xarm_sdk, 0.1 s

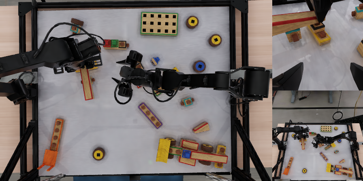R 84 68 62, 26 80 -53, 96 -29 3, 61. L 109 206 58, -1 0 -100, -18 98 1, 31. Camera 0 -11 858, 0 0 -100, -1 -100 0
right.set_servo_cartesian([84.4, 68.3, 62.3, 177.0, -57.7, 75.8])
right.set_gripper_position(652)
left.set_servo_cartesian([109.2, 206.3, 58.4, 179.7, -0.3, -169.8])
left.set_gripper_position(332)

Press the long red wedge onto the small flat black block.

right.set_servo_cartesian([84.4, 68.2, 62.2, 177.0, -57.6, 75.8])
right.set_gripper_position(660)
left.set_servo_cartesian([109.3, 207.0, 54.3, 179.6, -0.5, -169.7])
left.set_gripper_position(0)
